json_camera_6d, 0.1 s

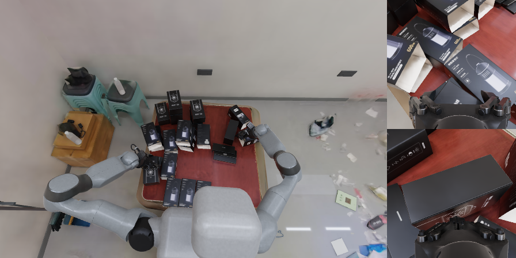R 331 56 1475, -37 14 92, 66 -65 37, 0. L -252 216 1283, 35 12 93, 66 67 -34, 89. Camera 1368, 2 -48 -88
{"right": {"position": [0.331, 0.056, 1.475], "rotation": [-0.648, -0.747, -0.147, 0.664, -0.649, 0.372], "gripper": 0.000}, "left": {"position": [-0.252, 0.216, 1.283], "rotation": [0.662, -0.733, -0.155, 0.662, 0.669, -0.338], "gripper": 0.089}}

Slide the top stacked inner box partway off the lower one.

{"right": {"position": [0.341, 0.050, 1.457], "rotation": [-0.649, -0.746, -0.149, 0.664, -0.650, 0.369], "gripper": 0.000}, "left": {"position": [-0.245, 0.199, 1.257], "rotation": [0.659, -0.736, -0.155, 0.663, 0.665, -0.343], "gripper": 0.089}}
